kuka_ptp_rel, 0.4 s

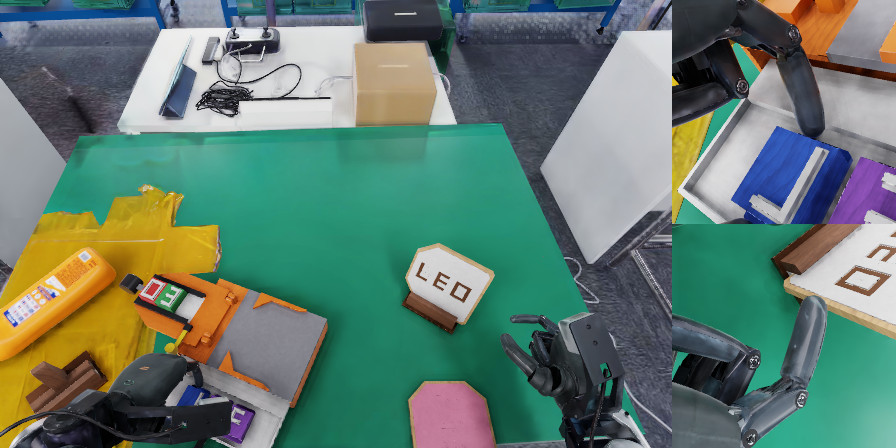R joints 8 -36 22 -98 -26 -24 -2, 370 -306 151, 55 78 -30, 74 -62 -27, 35, tips 79 128 64, 55 133 144, 33 95 74, 11 104 76, -11 113 68. L joints -5 31 -36 -100 -38 -23 21, 301 211 44, -7 -20 -98, -92 39 -1, 46, tips 52 -122 99, 2 -144 152, -10 -96 73, -31 -98 75, -50 -97 68. Camera 153 -23 734, 59 -2 -81, -2 -100 1

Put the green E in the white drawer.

R: GRIP(40.0)
L: PTP_REL {A1 -0.07, A2 0.83, A3 1.46, A4 -4.19, A5 2.01, A6 -3.32, A7 2.42}
L: GRIP(51.9)
L: SET_index({index_x -0.1, index_y -1.0, index_z 0.3})
